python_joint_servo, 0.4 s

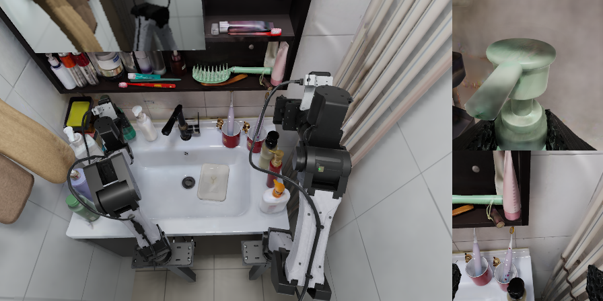R joints -10 64 108 -65 -4 -2, 265 -222 483, 93 -8 -37, -9 -100 0, 94. L joints 24 103 54 45 5 -1, 488 393 222, 94 33 -6, 33 -94 4, 34. Camera -160 -32 946, 53 -1 -85, -2 -100 -1
right.servo_j([-0.174, 1.119, 1.882, -1.141, -0.070, -0.037])
right.gripper.move(0.094)
left.servo_j([0.424, 1.795, 0.949, 0.794, 0.084, -0.020])
left.gripper.move(0.034)

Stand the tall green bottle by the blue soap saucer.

left.servo_j([0.442, 1.877, 1.045, 0.750, 0.094, -0.017])
left.gripper.move(0.024)
